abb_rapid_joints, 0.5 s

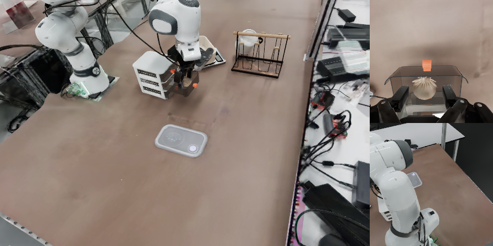R joints 7 14 1 -128 3 133 13, 491 84 73, -17 2 -98, -10 -99 0, 63. Camera 885 -609 708, -35 56 -75, 91 41 -12
MoveAbsJ [7.1,14.5,1.3,-127.7,2.6,132.7,13.1], vmax, fine, tool0;
g_MoveTo 63.3;

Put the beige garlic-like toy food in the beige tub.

MoveAbsJ [7.1,16.3,1.3,-126.9,2.7,133.4,13.2], vmax, fine, tool0;
